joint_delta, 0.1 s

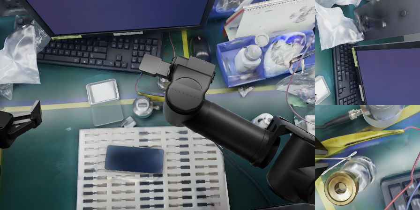R joints -30 -5 59 -80 62 82 86, 387 -54 14, 0 0 -100, 89 -45 1, 13. L joints 25 19 31 -152 15 70 -30, 357 334 238, 79 -20 -58, -26 -97 -2, 107. Camera 158 47 848, 24 -2 -97, -9 -100 0

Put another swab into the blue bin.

R505503494505496494490499
